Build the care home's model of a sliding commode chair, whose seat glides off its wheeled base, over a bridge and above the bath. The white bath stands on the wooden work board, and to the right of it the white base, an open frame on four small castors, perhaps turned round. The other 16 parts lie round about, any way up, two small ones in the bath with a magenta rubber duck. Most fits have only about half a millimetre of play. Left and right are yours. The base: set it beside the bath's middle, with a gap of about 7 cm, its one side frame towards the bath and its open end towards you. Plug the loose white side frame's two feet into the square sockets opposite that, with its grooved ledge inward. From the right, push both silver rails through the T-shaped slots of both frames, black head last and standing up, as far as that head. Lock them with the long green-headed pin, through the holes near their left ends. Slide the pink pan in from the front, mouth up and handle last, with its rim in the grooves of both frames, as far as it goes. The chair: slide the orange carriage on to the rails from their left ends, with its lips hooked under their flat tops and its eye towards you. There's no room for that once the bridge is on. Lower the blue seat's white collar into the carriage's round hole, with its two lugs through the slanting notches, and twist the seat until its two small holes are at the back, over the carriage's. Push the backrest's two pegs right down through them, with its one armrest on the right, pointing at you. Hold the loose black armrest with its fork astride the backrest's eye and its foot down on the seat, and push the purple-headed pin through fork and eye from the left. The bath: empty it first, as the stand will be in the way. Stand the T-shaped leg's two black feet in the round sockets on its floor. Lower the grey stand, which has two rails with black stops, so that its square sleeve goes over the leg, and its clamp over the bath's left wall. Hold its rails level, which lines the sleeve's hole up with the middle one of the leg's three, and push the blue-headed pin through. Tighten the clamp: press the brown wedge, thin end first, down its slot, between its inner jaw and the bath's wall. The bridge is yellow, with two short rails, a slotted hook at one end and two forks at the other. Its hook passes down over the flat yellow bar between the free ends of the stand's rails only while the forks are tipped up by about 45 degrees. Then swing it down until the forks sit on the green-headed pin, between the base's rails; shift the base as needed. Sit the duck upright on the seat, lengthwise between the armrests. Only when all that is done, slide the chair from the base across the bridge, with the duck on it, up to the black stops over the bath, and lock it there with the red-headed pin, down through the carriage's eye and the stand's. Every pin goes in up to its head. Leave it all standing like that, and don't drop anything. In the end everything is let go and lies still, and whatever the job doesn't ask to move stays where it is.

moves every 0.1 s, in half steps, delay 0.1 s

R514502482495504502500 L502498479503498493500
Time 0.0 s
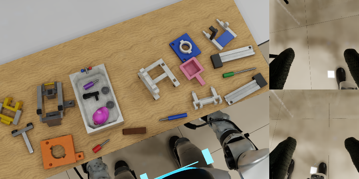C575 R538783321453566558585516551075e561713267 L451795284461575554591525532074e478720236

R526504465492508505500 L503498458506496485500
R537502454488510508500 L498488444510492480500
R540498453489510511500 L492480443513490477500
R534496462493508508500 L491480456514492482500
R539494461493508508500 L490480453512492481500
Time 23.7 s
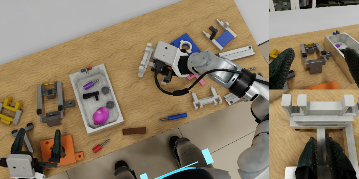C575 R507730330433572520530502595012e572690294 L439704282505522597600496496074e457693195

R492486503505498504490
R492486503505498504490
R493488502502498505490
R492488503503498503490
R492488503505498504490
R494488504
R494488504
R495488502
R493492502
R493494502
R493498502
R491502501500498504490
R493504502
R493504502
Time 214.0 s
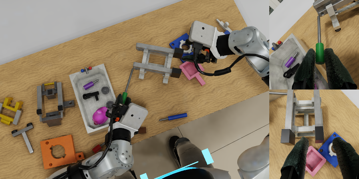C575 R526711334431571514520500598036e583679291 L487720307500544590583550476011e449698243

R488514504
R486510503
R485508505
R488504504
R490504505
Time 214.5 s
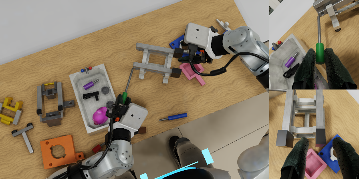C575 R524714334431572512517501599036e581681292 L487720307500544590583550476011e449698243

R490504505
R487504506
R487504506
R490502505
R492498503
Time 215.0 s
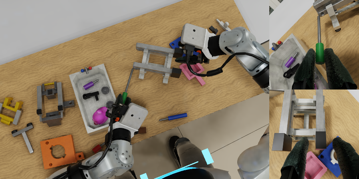C575 R523716335432572512517501598036e580682293 L487720307500544590583550476011e449698243

R495496502
R495496502
R495496502
R495496502
R495496502
R495496502
R495496502
R495496502
R495496502
R496496500
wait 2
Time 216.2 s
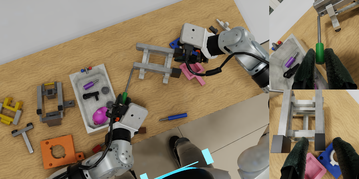C575 R522716335431572512517500598036e579682293 L487720307500544590583550476011e449698243

R498498499500500500464
R498498499500500500464
R498500499500500500479
R500500500500500500488
R500500500500500500488
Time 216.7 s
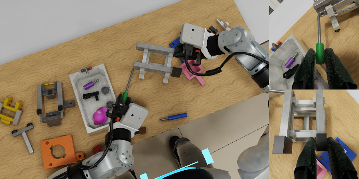C575 R522715335431572512517500599014e579682293 L487720307500544590583550476011e449699244

R500500500500500500488
hold
R500500500
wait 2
L505500498500496500490
R499500502 L510502495502492501490
L514504492500490500490
L514506492500490500490
L514506492498490499490
L512508492498490499490
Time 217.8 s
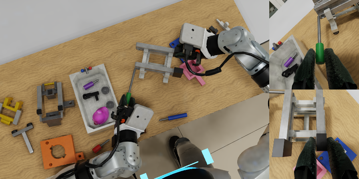C575 R522715335431572512517500599014e579682293 L490719306495541591584551482011e453702246

L507510494498494499490
L501510498
L498508499
L498508499
L498508499
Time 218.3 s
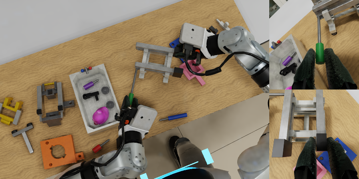C575 R522715335431572512517501599014e579682293 L491719306492541591585550485011e455704247

L500506500
L501506498
L499506497
L499506497
L501506498
L501506498
L499508497
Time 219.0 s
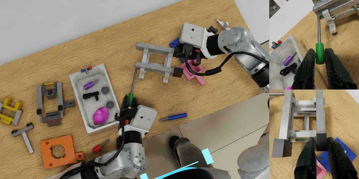C575 R522715335431572512517500599014e579682293 L491719306492541591585550485011e455704247

L499508497
L501506498
L501506498
L501506498
L501510498
L503512499496500500490
L503512499
L505514498494500500490
L505512498
L503510497
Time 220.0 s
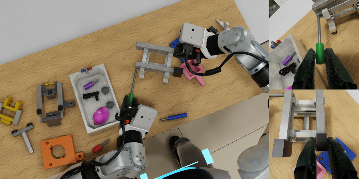C575 R522715335431572512517500598014e579682293 L492720306492542591585550485011e456704247

L501508498
L501506498
L501506498
L501506498
L501506498
L501506498
L501506498
L501506498
L501506498
L501506498
L501506498
L501504498
L503500499
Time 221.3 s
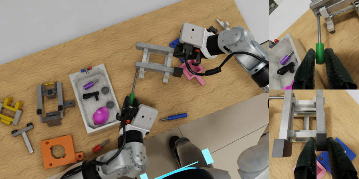C575 R522715335431572512517500598014e579682293 L492721306492543590585550484011e456704247

hold
hold
hold
hold
L497498501
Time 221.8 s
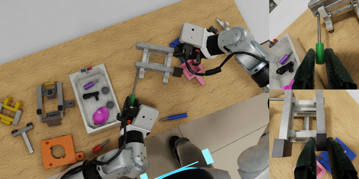C575 R522715335431572512517500598014e579682293 L492721305492544590585550483011e456705248

L497496501
L498496499
L498494499
L500496500
hold
hold
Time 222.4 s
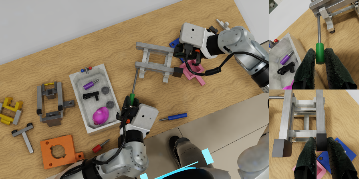C575 R522715335431572512517500598014e579682293 L492720306492544590585550483011e456704248

hold
L500496500
L500496500502500501490
hold
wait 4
L502500501
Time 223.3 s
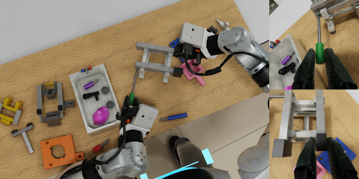C575 R522715335431572512517500598014e579682293 L492720306492543590585550484011e456704248

L502500505
L502502507
L501502509
L501502509
L502500507
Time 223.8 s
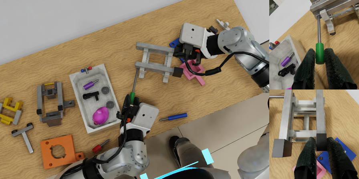C575 R522715335431572512517500598014e579682293 L492720307492543590585550484011e456704249

L500500504
hold
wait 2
L499500513
L499500523
L501500530
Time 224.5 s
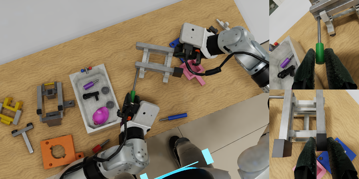C575 R522715335431572512517500598014e579682293 L493720308492543590585551483011e457704250

L500500532
L498500533
L497500531
L496500522
L500500517
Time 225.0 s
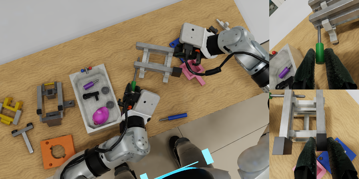C575 R522715335431572512517500598014e579682293 L493720315492543590585550483011e458702253

L500500517
L499500519
L498500516
L499500513
L498500510
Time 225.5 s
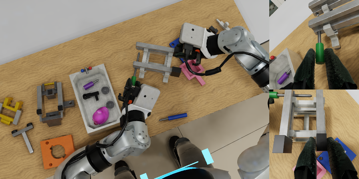C575 R522715335431572512517500598014e579682293 L493720318492543590585550483011e459701255

L498500510
L498498512
L497498507
L498500506
hold
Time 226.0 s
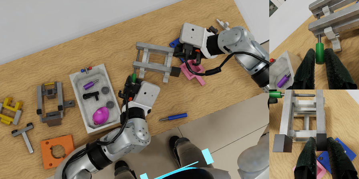C575 R522715335431572512517500598014e579682293 L493720319492543590585550483011e459701256

hold
hold
hold
L496498500
L496498500
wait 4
L500498506
L502498511
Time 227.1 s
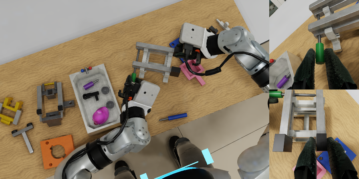C575 R522715335431572512517500598014e579682293 L493720320492543590585550483011e459701256

L500500511
L499500513
L502498516
L501500513
L501500509
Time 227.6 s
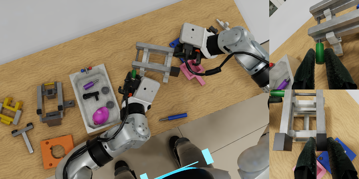C575 R522715335431572512517500598014e579682293 L493720322492544590585550483011e460700257

L501500509
L501500509
L500500511
L500500506
L500500504
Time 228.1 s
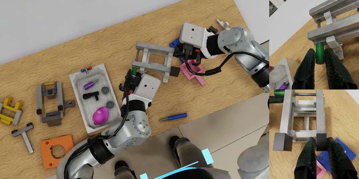C575 R522715335431572512517500598014e579682293 L494720324492544590585550483011e461700258

hold
hold
hold
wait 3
L498500499500500500514
L498500499500500500512
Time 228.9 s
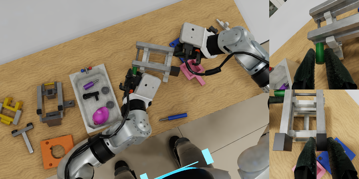C575 R522715336432572513518500598014e579682293 L494720324492543590585550484012e461700258

L500500500500500500509
hold
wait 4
L502496490
L502492484
L507490477
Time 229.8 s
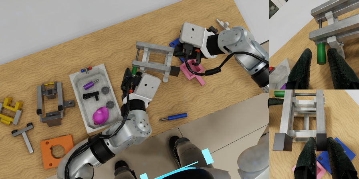C575 R522715336432572513518500598014e579682293 L494719324491543590585551484022e461700258

L504492480
L503496482
L503496482
L503498482
L503496482
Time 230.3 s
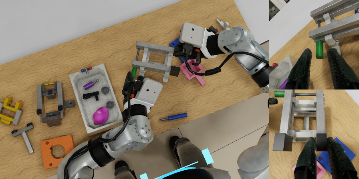C575 R522715336431572513518500598014e579682293 L494717320491542590585551484022e461700258

L501500486
L502502490
L500504494
L500504496
L501504496
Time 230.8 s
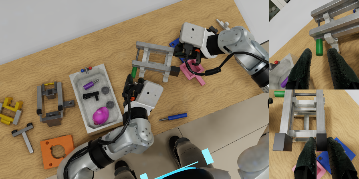C575 R522715336432572513518500598014e579682293 L495716319491542590585551484022e461701257

L501504496
L501504496
L501504496
L501504496
L501504496
L501504498
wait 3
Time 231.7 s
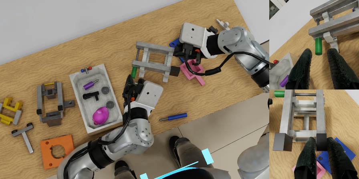C575 R522715336431572513518500598014e579682293 L495717319492543590585550484022e461701257

R500500500500500500521
R500500500500500500521
R500500500500500500516
hold
hold
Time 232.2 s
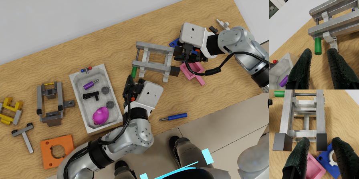C575 R522715336431572513518500598033e579682293 L495717319492543590585550483022e461701257

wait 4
R507492498
R516484498
R520478497
R520478493
R520478493
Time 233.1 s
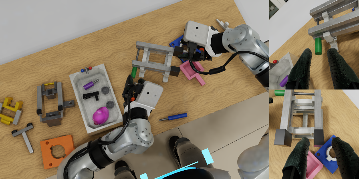C575 R525713336432572514518498598033e581680293 L495717319492543590585550484022e461701257

R520478493
R518486488503492497500
R518494481508486495500
R511500483518476492500
R507500488523470490500
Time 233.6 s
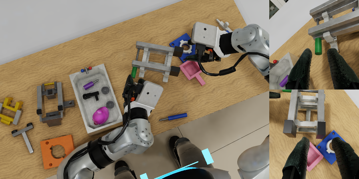C575 R529710333433573512513496599033e584677291 L495717319492543590585550484022e461701257

R505502491527466487500
R510508491525466484500
R510510491526466482500
R510510491526466482500
R509510488526466482500
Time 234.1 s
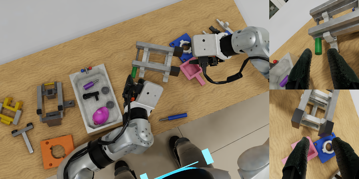C575 R530710331437577509486477596033e586676289 L495717319492543590585550484022e461701257

R511510489524466482500
R511510489524466482500
R511512489524466482500
R511510489524466482500
R513512488522468481500
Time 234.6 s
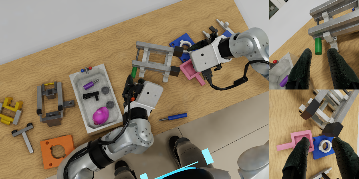C575 R531712329444582509459463583033e587674289 L495717319492543590585550484022e461701257

R513512488521468478500
R513512488521466478500
R513512488521466478500
R513510490521466480500
R511508489521466480500
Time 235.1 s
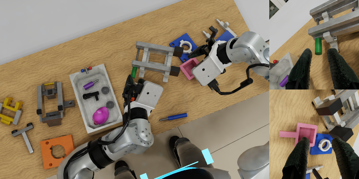C575 R534714327454588511434458563034e588673288 L495717319492543590585550484022e461701257

R511508489521464478500
R513510490521464478500
R514510491519464478500
R514510491517464479500
R513510490517464479500
